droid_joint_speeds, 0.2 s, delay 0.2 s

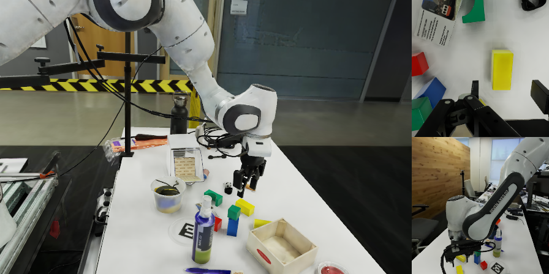R joints 24 51 -5 -91 6 143 69, 651 224 82, 0 0 -100, 80 60 0, 66. Camera 354 -507 607, 18 90 -41, 98 -15 9

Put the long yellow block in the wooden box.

[0.02, 0.01, -0.02, 0.00, 0.03, 0.00, -0.02, 0.26]
